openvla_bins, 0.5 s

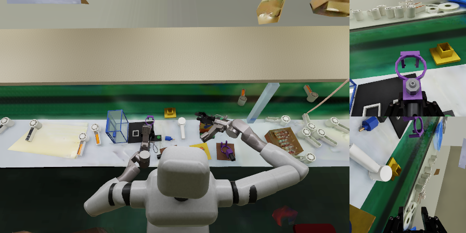R 142 1 1204, -68 -24 70, -37 -71 -60, 32. L -172 87 1295, 3 -58 81, 99 10 4, 30. Camera 1234, 0 -52 -85

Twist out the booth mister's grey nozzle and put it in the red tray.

96 149 117 85 77 143 116 166 117 108 172 130 187 0
